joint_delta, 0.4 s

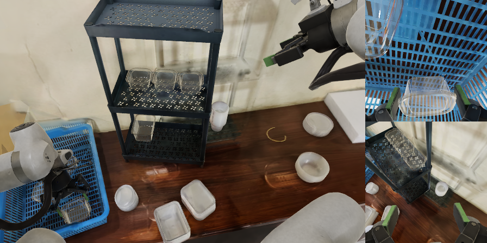R joints 21 -55 -31 -140 8 123 -46, 412 -343 525, 54 47 -70, 65 -76 -1, 90. L joints 53 8 -47 -155 -2 140 -17, 304 303 44, -34 -17 -92, 45 -89 0, 87. Camera -117 -2 925, 64 -12 -76, -18 -98 0

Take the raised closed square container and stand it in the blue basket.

R515516483513494499477501 L500501500500501500499488
